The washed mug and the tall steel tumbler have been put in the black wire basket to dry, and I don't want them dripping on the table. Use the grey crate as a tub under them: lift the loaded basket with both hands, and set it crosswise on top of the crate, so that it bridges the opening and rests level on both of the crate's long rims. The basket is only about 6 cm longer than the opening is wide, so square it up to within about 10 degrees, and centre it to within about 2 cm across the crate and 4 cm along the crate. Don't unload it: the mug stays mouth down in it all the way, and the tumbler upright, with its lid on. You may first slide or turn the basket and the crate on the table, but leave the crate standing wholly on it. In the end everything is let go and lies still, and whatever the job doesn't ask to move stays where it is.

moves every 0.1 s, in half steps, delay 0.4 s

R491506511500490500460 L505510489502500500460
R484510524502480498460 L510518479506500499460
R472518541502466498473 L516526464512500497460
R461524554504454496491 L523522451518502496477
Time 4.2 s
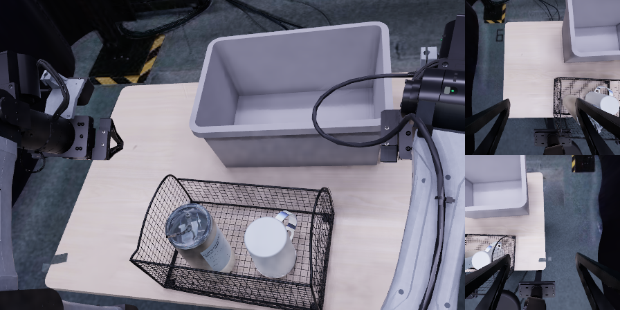C553 R533646348508588547598502481098 L400645373509588546598499483098

R456528559504446498500 L527524449520502496488
R453528557504442498500 L525526453518502494500
R453526555504440498500 L522530460516502494500
R451526555504440498500 L520532464516500494500
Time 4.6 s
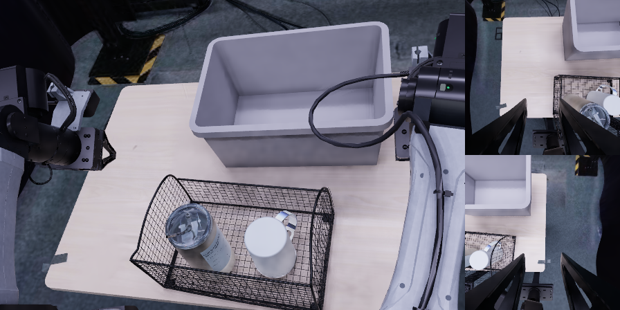C553 R532647351505588548599500489053 L401651369509588547599499483043

R453526553506438497500 L521530468516500496500
R455524551506438497500 L519528470516500496500
R455522549508438497500 L514526475514500497500
R455518549510438497500 L512528477514500495500
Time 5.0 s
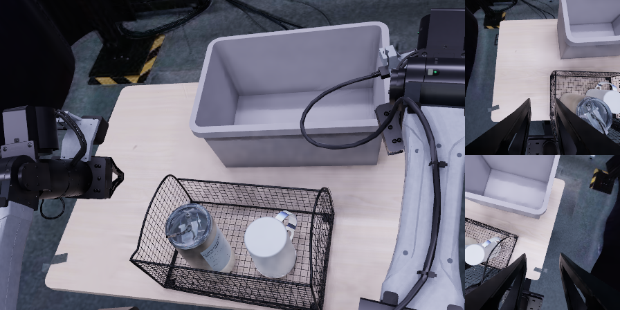C553 R526652359495588548599498515051 L405657362512583554598498481036

R457512549512438497500 L512526479514500495500
R457508551514438499500 L512524481514500495500
R459502550516436498500 L510522483514500497500
R461502550516436498500 L509522485512500497500
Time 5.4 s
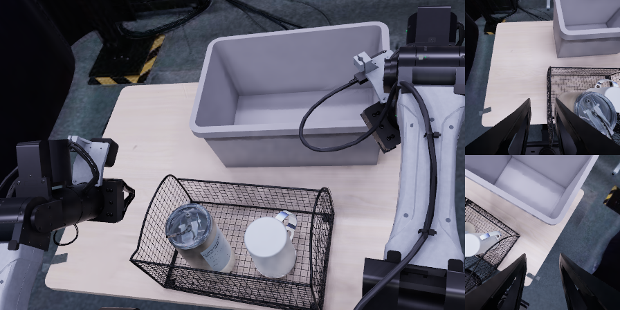C553 R521658366483588544591497541051 L408663356514579560598498480036

R460502546516436498500 L507520487510500497500
R462506540514436499500 L507516491512500497500
R461508536512436499500 L507518493512500497500
R465506534512440501500 L505514493510500497500
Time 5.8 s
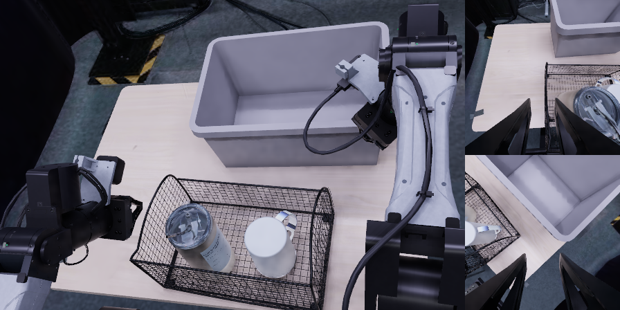C553 R517664371473588538576495565051 L409668353516574565598498478036

R471500527514454501500 L504506496508498497500
R474496525514458503500 L504502500508498497500
R474494521512460503500 L504502500508500497500
R474498523510462503500 L502502500506500497500
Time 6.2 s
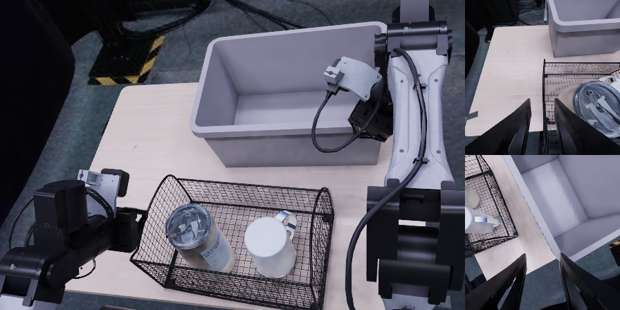C553 R514667376465589530555493583051 L410672351517571569597498478036

R476500519508468503500 L502500500506500499500
R478498518508470503500 L504498500506500499500
R478498518508468503500 L504498500506500497500
R478500520508468503500 L502498502506500497500
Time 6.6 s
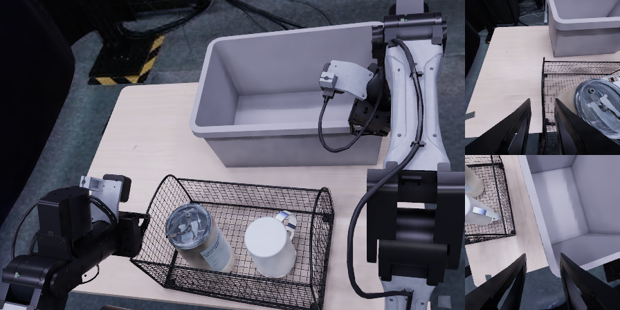C553 R513669379461588526538490592051 L410674350518569570598497478036

R480500516508472503500 L502496502506500497500
R483494512509480505500 L502494502506500497500
R485488510509488505500 L502494502506500497500
R485488510507492507500 L502494502
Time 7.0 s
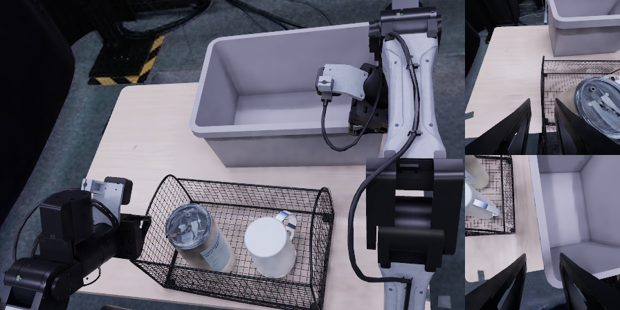C553 R512671381459589521525489596051 L411675350518569570598497478036

R485488510507494507500 L502496502
R485488510505494506500
R489490507505496506500
R490496503
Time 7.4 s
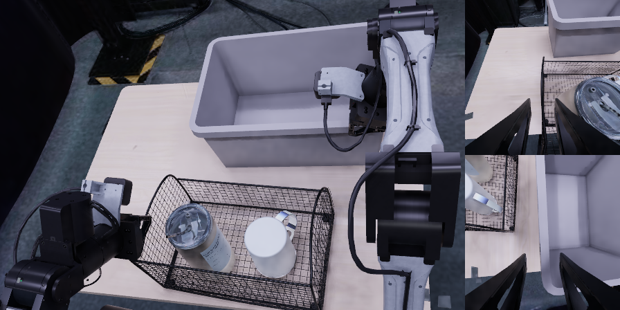C553 R511672381458589519518488598051 L411675350518568571598497478036

R496500500
hold
hold
hold
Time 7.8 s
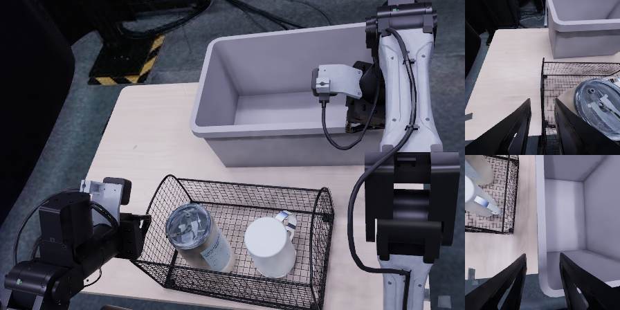C553 R510671382455587520516486598051 L411674350518567572598497478036

hold
R504516502496500500500 L500512500
R506530503492500501500 L502522502
R506540503492500501500 L502530500
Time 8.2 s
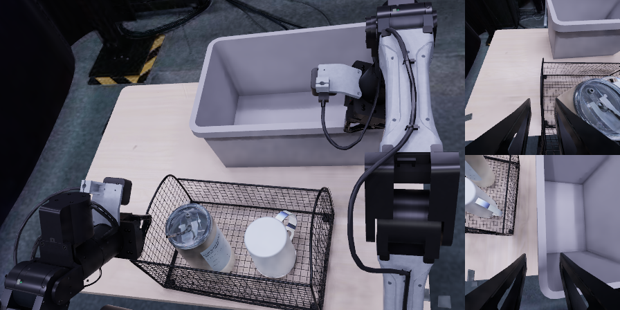C553 R509671382454587520516486598051 L411674350518567572597497478036

R506544503492500501500 L502530500
R508540503 L500526500
R508534503 L498520500
R506528503496500500500 L498512500
R506524501 L498512500
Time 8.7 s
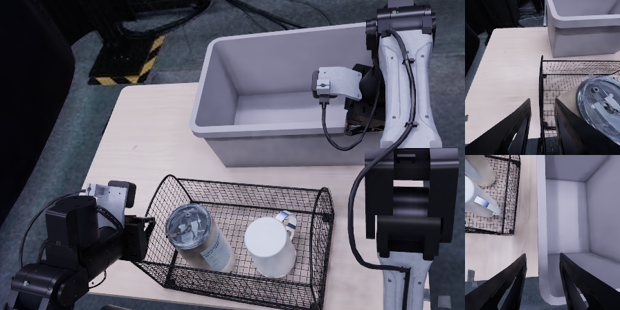C553 R509674382454587517515489598051 L412678350519567572597497477036

R506526503 L498512500
R506528501 L498516500
R506528501 L498514500
R506520499 L498510500
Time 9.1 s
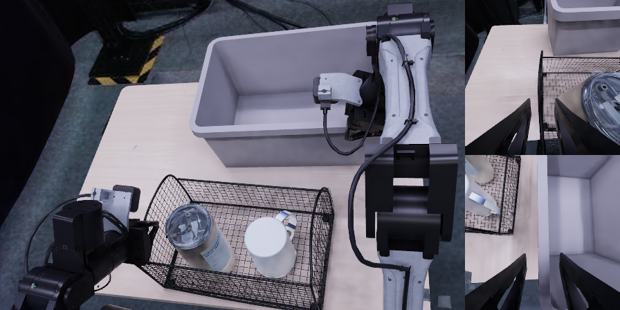C553 R509678383453587516515490598051 L412681350519567572597497478036

R506512501
R504510502
R504508502
R506508501
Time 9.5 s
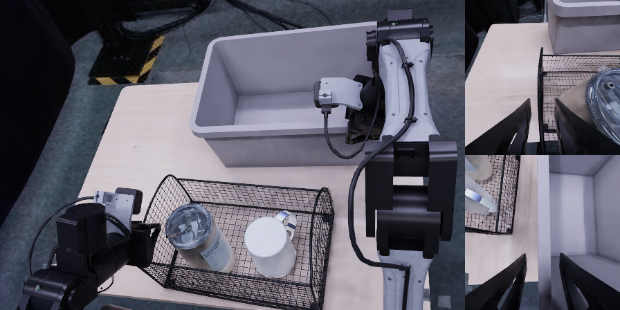C553 R509681383453587515515491598051 L412684350519567572597497478036

R506508501
R504508500
R502506500
R502504500
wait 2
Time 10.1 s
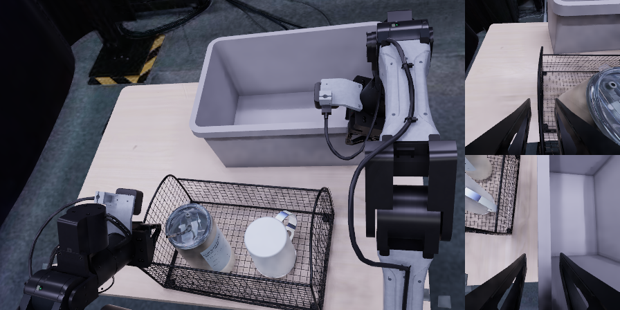C553 R509681383453587515514491598051 L412684350519567572597497478036

hold
R502502500500502498460 L500500500500500500464
R502500500500502498460 L502500500500500500464
R502500500498502498471 L500500500500500500488
R502500496498500498484
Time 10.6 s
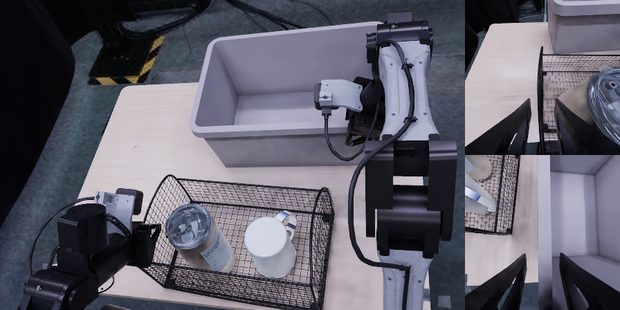C553 R509682383453587515514491599051 L412684350519567572597497478036

R502498498498500498485
R502498500498500498485
L496492500
L492482501
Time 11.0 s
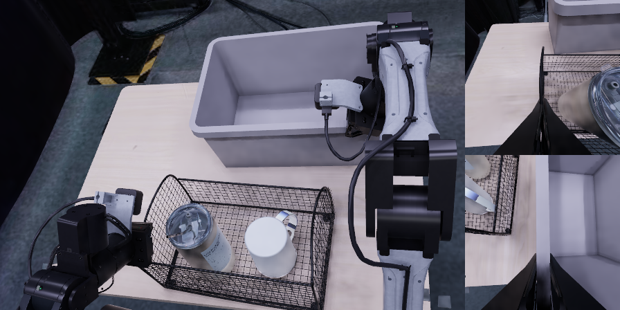C553 R509682383453587516515490598017 L411684351518567572598498478003

L482480504
R502496500 L474478505
R498494496500504498490 L467476507
R493490491500508498490 L465478508
R486488481500516498490 L457478510502504500498
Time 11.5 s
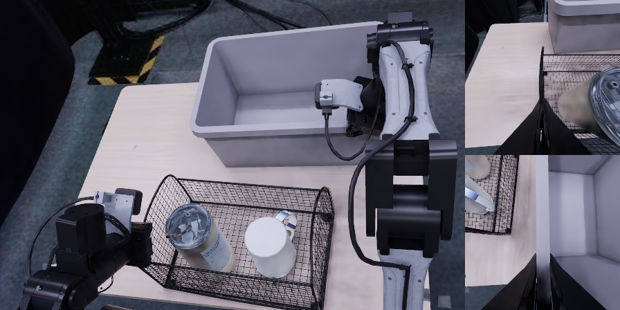C553 R510682384453587516515490598017 L411684351519567572597497477003

R479488470500526500490 L453478511504504500498
R463488453498536500490 L443476512504502500498
R500500500500500500490 L500500500500500500498
R500500500500500500490 L500500500500500500498
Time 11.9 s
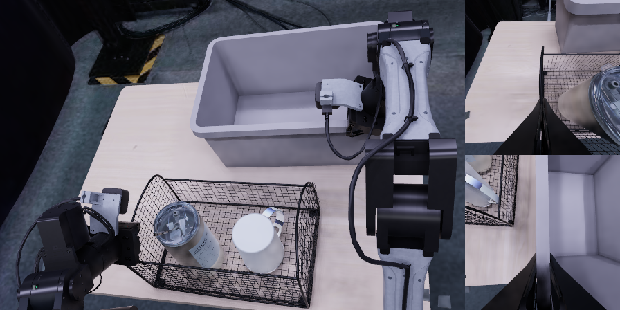C553 R510682384453587516515490598016 L404684352516568572598497481003

R506500519508490499490
R499496508508496499490 L492500499
R498496504506496499490
R498496504506496499490
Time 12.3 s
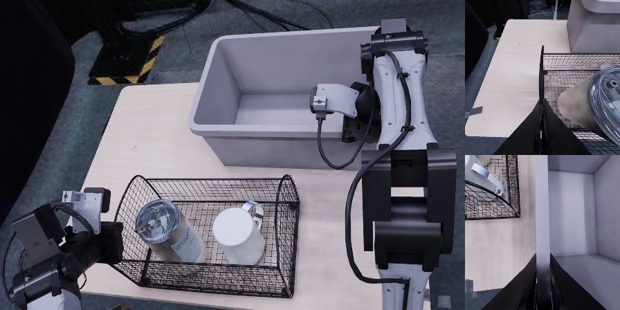C553 R508682381455588518520491598016 L397684352512568572599497485003

R498496504506496499490
R498496504506496499490
R498496504506496499490
R498496504506496499490
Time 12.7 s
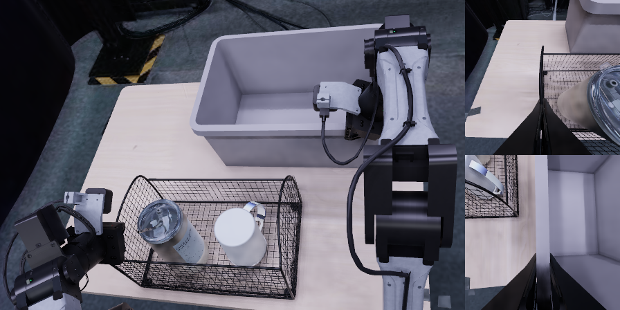C553 R509682382455588517519491598017 L397684352512568572599497485003

R498496504
R498498502
R498480502 L492492501
R498464502 L486484503
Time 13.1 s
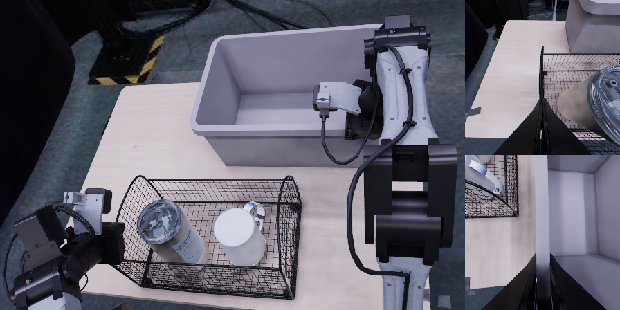C553 R509682382455588517519491598017 L397684352513568572599497485003

R498452504 L472480505
R499440506506498501490 L463478508
R496438502506500501490 L453478511
R496436500508500501490 L449478513
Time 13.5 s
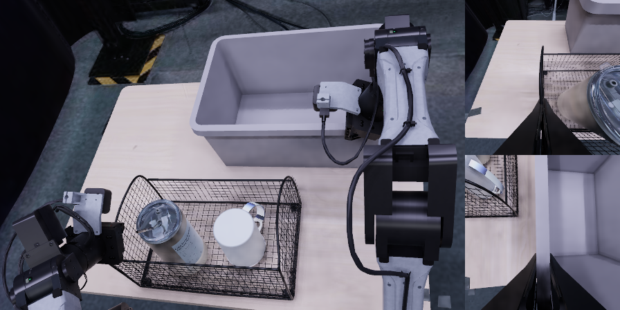C553 R509682382455588517519491598017 L396684352513568572599497485003

R491440495510502501490 L443478516506502499498
R487444493510504503490 L442478518508504499498
R480446484510512503490 L440478520508502499498
R471446475510518503490 L438478520508500499498
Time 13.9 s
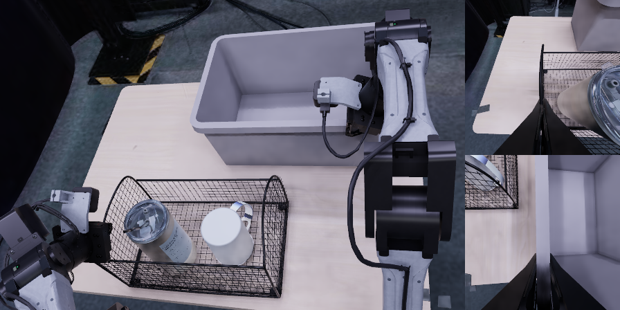C553 R509681383455588515518492598016 L389684353511571570599497487003

R458444460508526503490 L438478520510498499498
R449440453506536503490 L436478519510494499498
R445438449506544503490 L442478518508492499498
R447438451506548503490 L445482516506490497498
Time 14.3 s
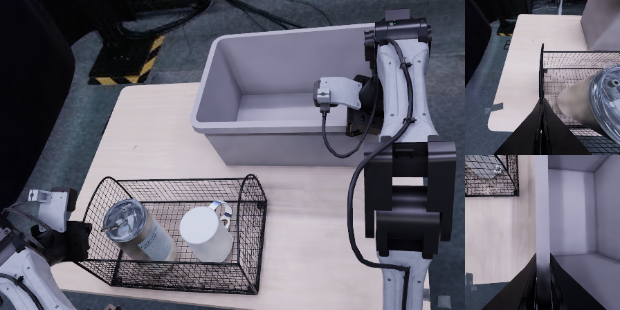C553 R509681382456588516519492598016 L377684355511571569599497488003

R451438453506552503490 L453482515506488497498
R458438458506556503490 L457482512506484497498
R462438462506558501490 L469482509506482497498
R466438465508562501490 L475482507506480497498
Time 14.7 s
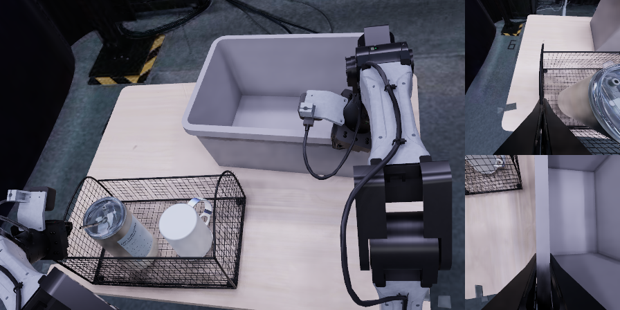C553 R501681376459589521528491595016 L366684357509571570599497490003

R471440471508564501490 L484482504506480497498
R475442474510566501490 L492482503506480497498
R482442480510568499490 L500482502506480497498
R486444485512572499490 L504482502506480497498
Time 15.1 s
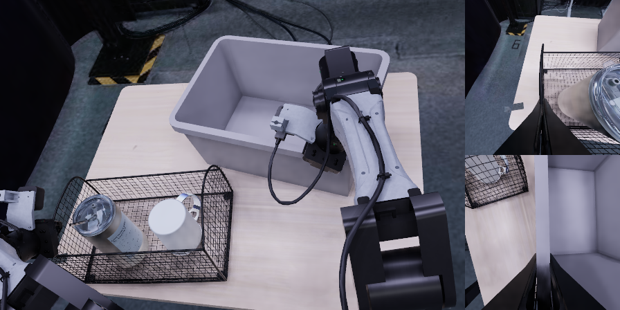C553 R490681369462589526542492590016 L361684357505571570600497495003

R491444491512576499490 L506482501506482497498
R496446496514578499490 L508482503506484497498
R502446502514582499490 L509482505508488497498
R507448507516584496490 L509482505508488497498
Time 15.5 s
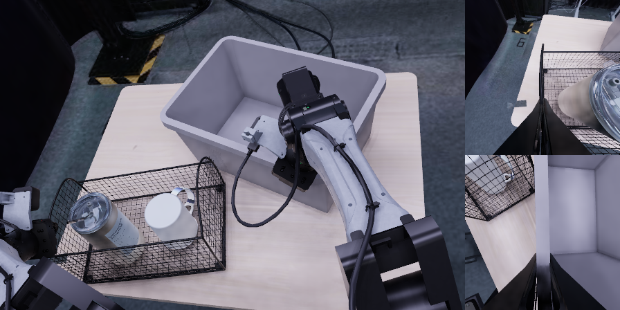C553 R478680364467589530555493583016 L359684357500571570600497503003

R511446513516586496490 L509486507508490497498
R512446521518588498490 L509488507508492497498
R511444529520590498490 L509492509508494497498
R510442537522590498490 L511498509508496497498
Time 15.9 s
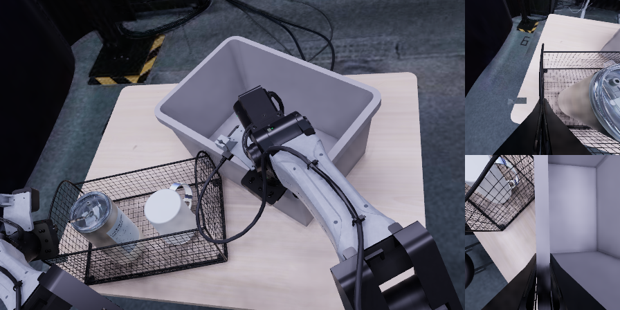C553 R468680360473590533567493574016 L359684356495571570600497510003

R510442543522590498490 L511500509506500497498
R513440547524590498490 L513502509506504497498
R519446550526588497490 L513502509506506497498
R525450550530584497490 L513502509506508497498
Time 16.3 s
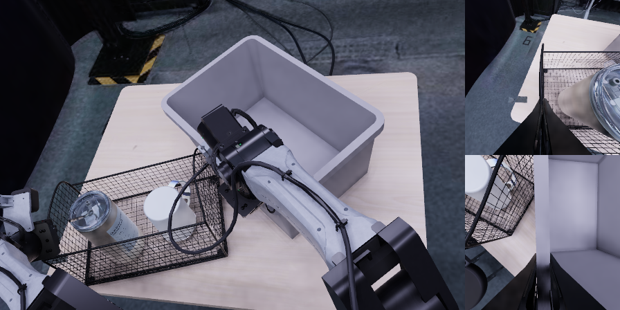C553 R461681357483592536580492560016 L359684356493571570599497513003

R535460549530574497490 L513502509506508497498
R539462546530566499490 L515502511506510497498
R540464542528558499490 L515502511506510497498
R540470540526552499490 L515502511506510497498
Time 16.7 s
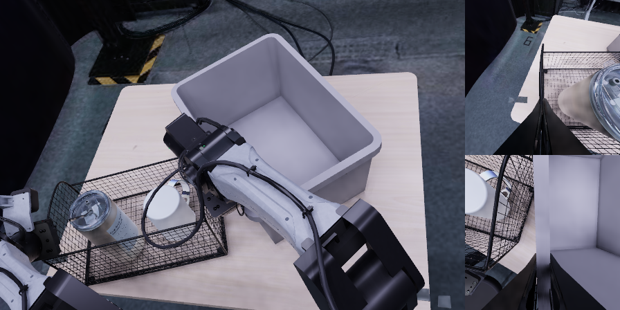C553 R453681358492593536590491543016 L359684356492571570599497514003

R540476538524548500490 L515502511506510497498
R538482536524544498490 L515502511506510497498
R538488534524542498490 L515502511506508497498
R540492534522542498490 L515502511506508497498
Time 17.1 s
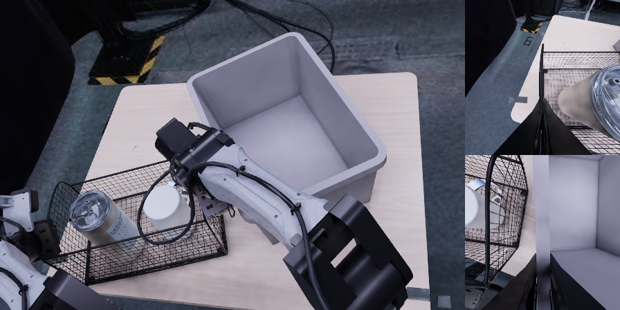C553 R453682359498592539594489532016 L359684356492571570599497514003

R539498532522542498490 L515502511506508497498
R539498530520540496490 L515502511506508497498
R541498528518540496490 L513502509504508498498
R541498528516538496490 L513502507504506498498
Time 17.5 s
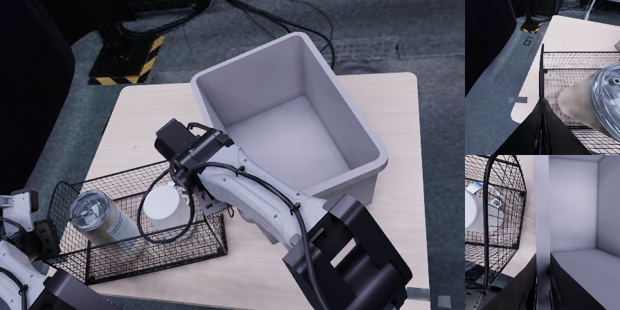C553 R453682360498592540595489530016 L359684356492571570599497514003

R541498526516538496490 L513502505504506498498
R541498526516538496490 L513502505504506498498
R541498526516538496490 L512502503502506498498
R541498526516538496490 L512502503502506498498
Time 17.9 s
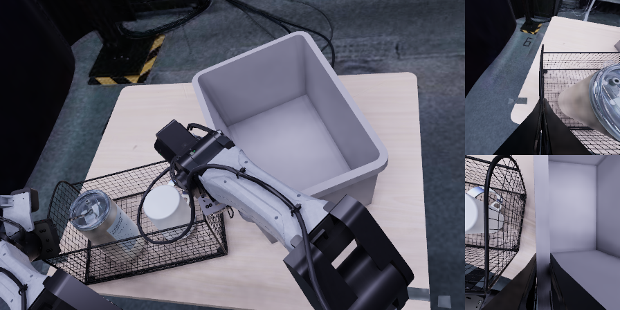C553 R453682360498591542595489528016 L359684356493570571599497513003

R541498526516538494490 L510502503502506498498
R528498521512526495490 L502494502500502498498
R518498514510516495490 L492486499498498500498
R509498509506506495490 L486484499498496500498
R500498504504498496490 L480484500498494500498
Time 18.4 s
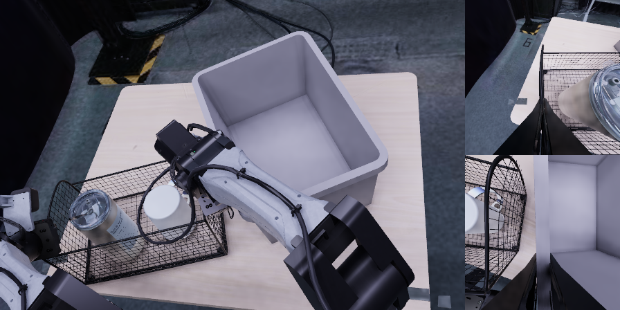C553 R453682360498591542595489528016 L359684356493570571599497513003

R500498504504498496533 L474484501498490500498
R501498506504498496533 L470484499498488500498
R505480506502502496523 L464484500498484500498
R507462505 L460484498498482500498
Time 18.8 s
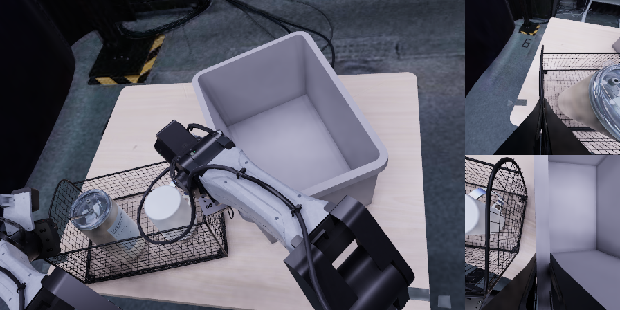C553 R453682360498591542595489528016 L359684357494569572599497511003

R503438508504506500500 L459484496498480500498
R497424510506506501500 L457484494498478500498
R478434518517508506500 L459488494498478500498
R461446528529512511500 L461492492498478500498
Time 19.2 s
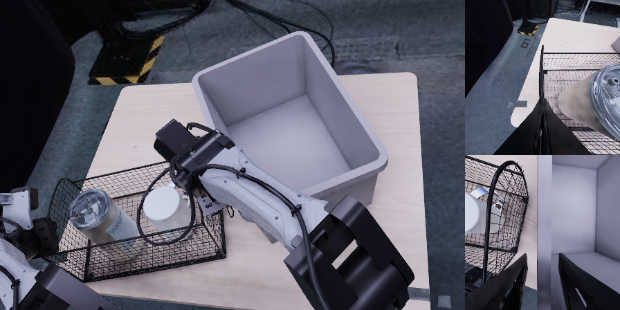C553 R453681360498591542594488531048 L358684358495569572600497509003

R447468531536514515500 L465496491496480500498
R443476532540516516500 L469500489496480498498
R451492529538518514500 L469500489496480498498
R456504525535520513500 L471500489496480498498
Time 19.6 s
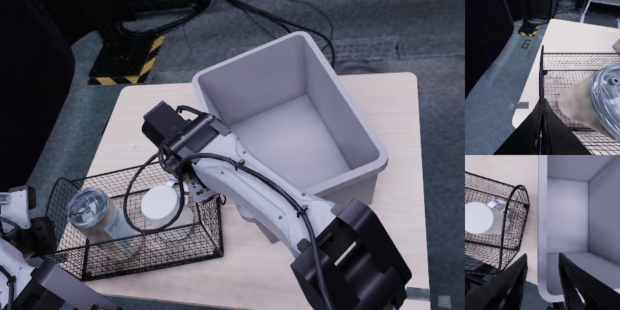C553 R450671362495588547594489532048 L357684358495569572600497509003

R460510526536522515500 L471500487496480498498
R460518526536522515500 L473500487494480499498
R478548518525520508500 L473500487494480499498
R493570511514518501500 L473500487494480499498
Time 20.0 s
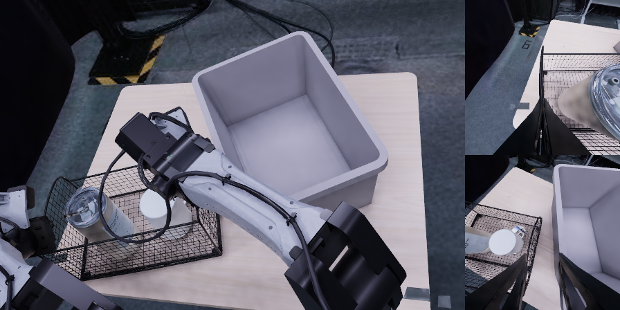C553 R437665368484573566595494530048 L356684359495568573599497510003

R507572505506516497500 L475500488494482499498
R510562503502514498500 L479500490496486498498
R510550499500512498500 L485500491496488498498
R510544497498512498500 L489498493496492498498
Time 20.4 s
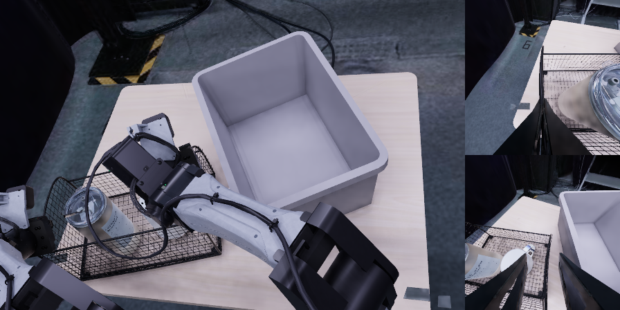C553 R427667373480556580597498525048 L355684359494568573599497511003

R510542497498510500500 L494498497496494500498
R510534497498510500500 L496498496
R510534497496510500500
R510532497498510500500
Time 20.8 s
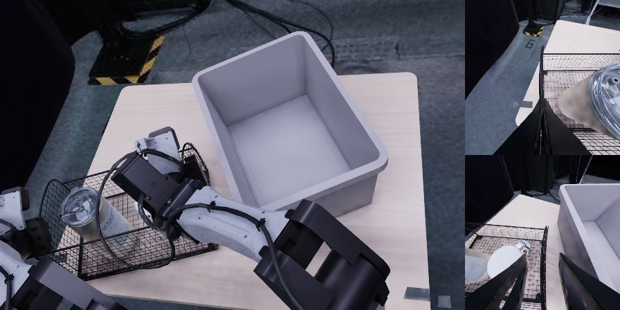C553 R427674374482554582597497523048 L353684358491569572599497516003

R510534497498510502500
R510536497498510500500
R510530497496510500500 L502496502
R510526497496510500500
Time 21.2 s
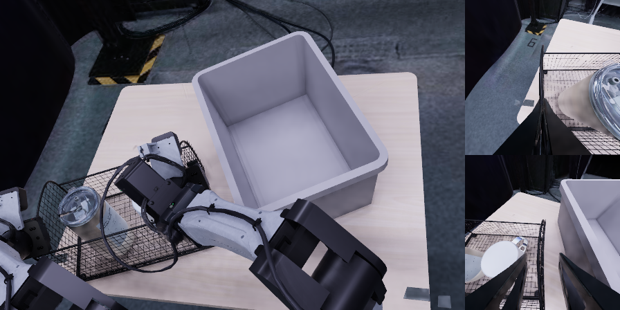C553 R427678374483554582597496523048 L352684357489570571598497519003

R510520497498510502500
R510518497498510502500
R510518497498510500500
R508516497498510502500
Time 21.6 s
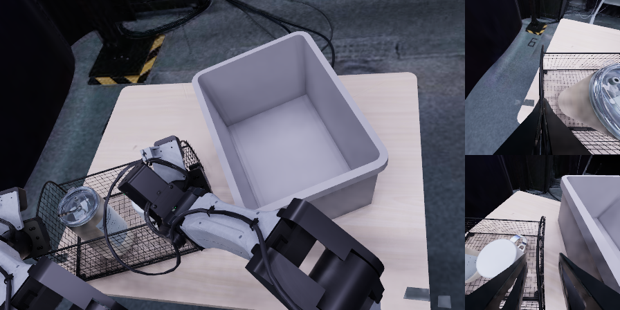C553 R427680374483555582597496523048 L352684357488570571598497519003

R508514497498508500500
R506510497
R504506498
R502504498
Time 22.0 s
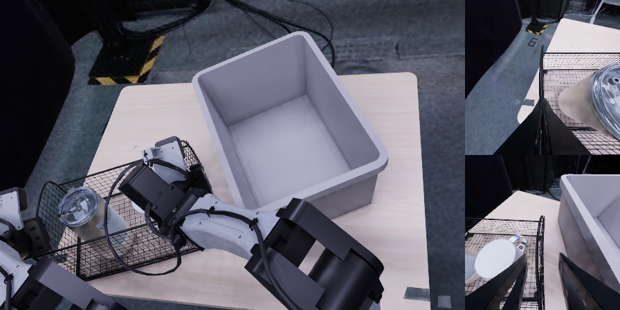C553 R427681374484554582598497522048 L352684357488570571598497519003

R502504498
hold
hold
hold
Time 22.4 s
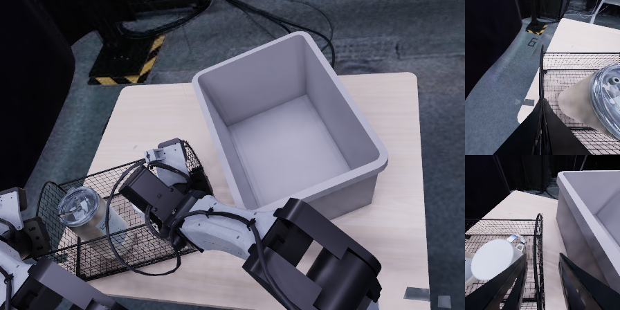C553 R428682374486554583598497519048 L352684357488570571598497519003

R500500500498498500460
R500500500500498500460
R498498500500498500474
R498498500500500500494
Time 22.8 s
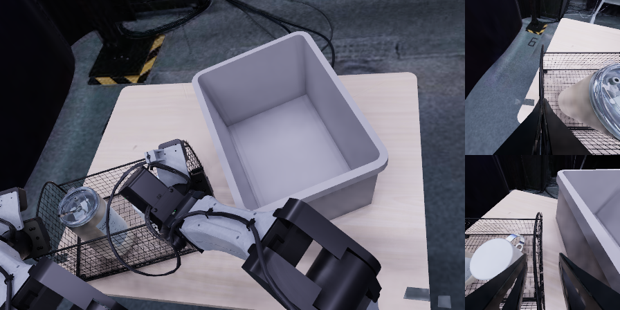C553 R428682374486555583598497518048 L352684357488570570598497519003

hold
hold
hold
R496486504502498500498 L494492503
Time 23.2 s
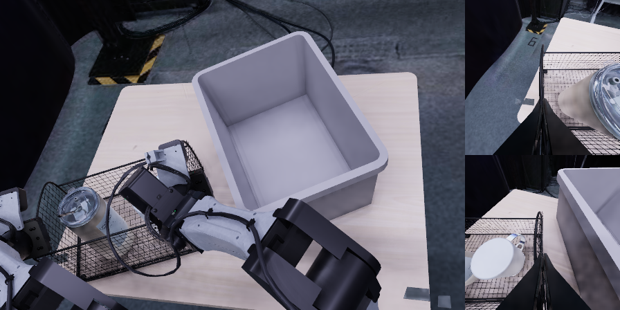C553 R428683373486555582598498518004 L352684357488570570598497519003

R489472507504498502498 L490482503500500502498
R485448512507498505498 L485458508505500508498
R482424516509498509498 L479436514509502511498
R480388518513500513498 L478402520512502515498
R480354520518500514498 L476370524516504517498
R484322522520502514498 L481342526520504516498
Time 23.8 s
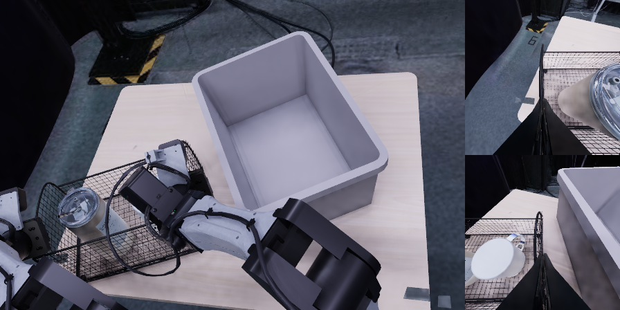C553 R428682373486556582598498519003 L352684356488572569598497520003

R492348517519504510498 L486376525519506512498
R497338514521504510498 L492370525519506510498
R501328510519504508498 L496360522517508508498
R499350512519504510498 L494378523519508510498
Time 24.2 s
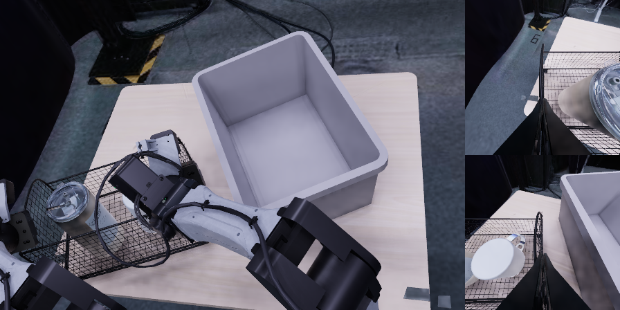C553 R425675374483558580598501520003 L350674355486574566598500522003

R497344514521504510498 L492368525522508514498
R501348510517504508498 L496376522517508510498
R501336510517502508498 L498362520515508511498
R509346513519504510498 L504366524519508512498
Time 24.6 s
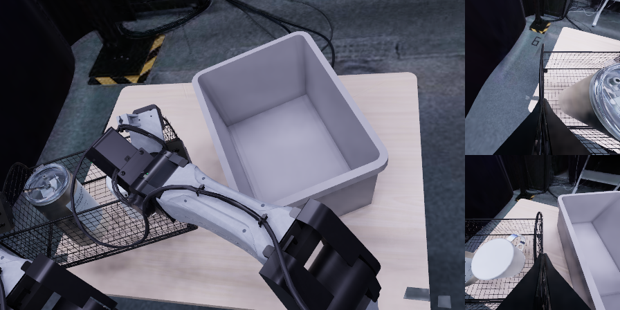C553 R425658374483557580598501520003 L349658356485573566598500522003

R518360514519504510498 L513380525519508512498
R532378517517504508498 L527400529517508510498
R540388520517502508498 L538410534517508510498
R548404521517500508498 L550424535517506510498
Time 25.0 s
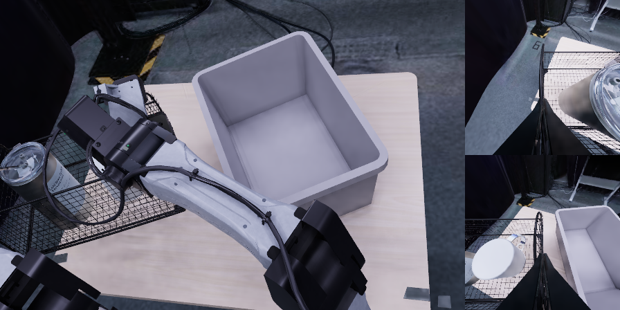C553 R424642375483557580598501520003 L349642356485573567597499522003

R554414521517500508498 L556432533517506508498
R567426523515498509498 L570444533517504508498
R581424522519498506498 L586444534521504506498
R595422523520498504498 L602446532522504504498
